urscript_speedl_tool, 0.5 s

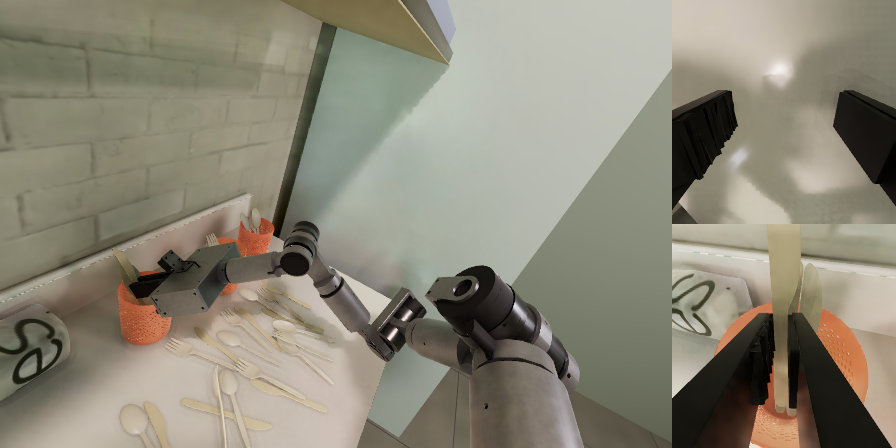R -215 460 450, -83 55 12, 14 0 99, 10. L -449 533 -238, 18 96 -20, -67 27 69, 72. Base. Head -50 36. Camera 575, 15 46 88, 95 -30 0

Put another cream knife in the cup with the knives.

speedl(in_tool([-0.009, 0.001, 0.006, 0.00, 0.00, 0.00]), a=5) # right
rq_move(224) # right
speedl(in_tool([0.000, 0.000, 0.000, 0.00, 0.00, 0.00]), a=5) # left
rq_move(3) # left
set_base([0.000, 0.000, 0.000])
set_head([0.00, 0.00])
